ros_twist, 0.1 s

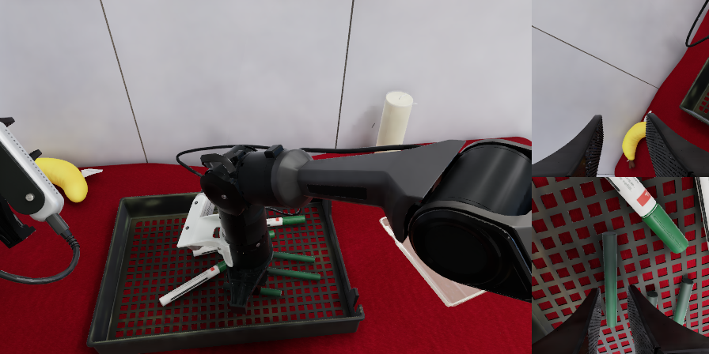R 327 14 33, 4 -4 -100, 97 -23 5, 20. L 337 249 312, 92 -18 -34, -38 -47 -79, 34. Camera -16 6 570, 73 -4 -69, -8 -100 -3

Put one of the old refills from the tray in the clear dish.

right_twist: {linear: {x: 0.004, y: -0.002, z: -0.001}, angular: {x: 0.00, y: 0.00, z: 0.00}}
right_gripper: {position: 0.020}
left_twist: {linear: {x: 0.000, y: 0.000, z: 0.000}, angular: {x: 0.00, y: 0.00, z: 0.00}}
left_gripper: {position: 0.034}
